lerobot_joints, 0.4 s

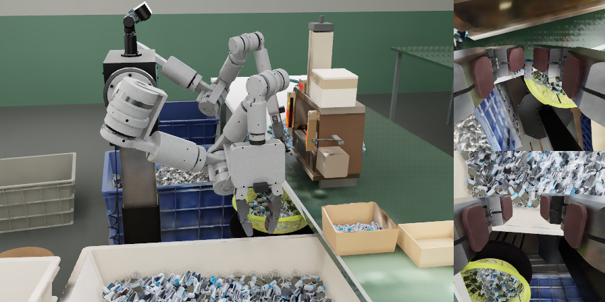R joints 153 -107 -65 -99 123 -142 -142, 370 -447 18, 3 -2 -100, -100 -2 -3, 53. L joints -146 -102 135 -93 -35 119 -51, 580 101 80, 22 -18 -96, -29 -95 11, 17. Camera 84 -1769 769, 13 93 -34, 99 -14 0
{"right_j1.pos": 153.3, "right_j2.pos": -106.5, "right_j3.pos": -64.9, "right_j4.pos": -98.8, "right_j5.pos": 123.5, "right_j6.pos": -142.1, "right_j7.pos": -141.8, "right_grip.pos": 53, "left_j1.pos": -146.3, "left_j2.pos": -101.6, "left_j3.pos": 134.8, "left_j4.pos": -93.0, "left_j5.pos": -35.1, "left_j6.pos": 119.5, "left_j7.pos": -51.0, "left_grip.pos": 17}

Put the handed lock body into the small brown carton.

{"right_j1.pos": 153.3, "right_j2.pos": -106.5, "right_j3.pos": -64.9, "right_j4.pos": -98.8, "right_j5.pos": 123.5, "right_j6.pos": -142.1, "right_j7.pos": -141.8, "right_grip.pos": 52, "left_j1.pos": -147.7, "left_j2.pos": -101.1, "left_j3.pos": 136.8, "left_j4.pos": -91.7, "left_j5.pos": -37.2, "left_j6.pos": 117.2, "left_j7.pos": -54.5, "left_grip.pos": 17}
